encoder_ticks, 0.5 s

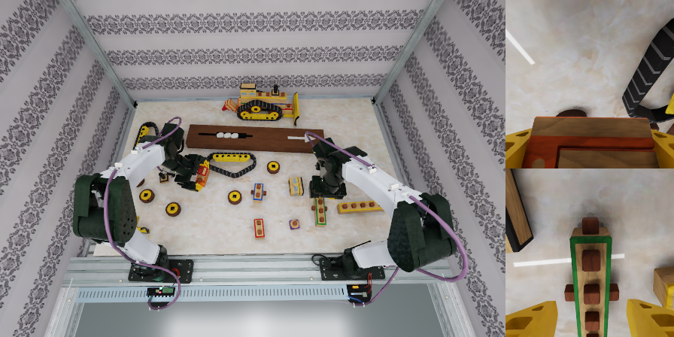R joints 17 83 55 -61 0 22, 225 -232 71, 1 0 -100, -6 -100 0, 46. L joints -5 94 64 -51 28 -81, 298 187 83, 5 -47 -88, 94 -27 20, 63. Camera -102 2 848, 49 1 -87, -1 -100 -1
2246,2996,2677,1355,2048,2296,46,1991,3120,2771,1463,2363,1128,63

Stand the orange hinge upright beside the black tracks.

2246,2996,2677,1355,2048,2296,46,2029,3186,2751,1491,2349,1008,22
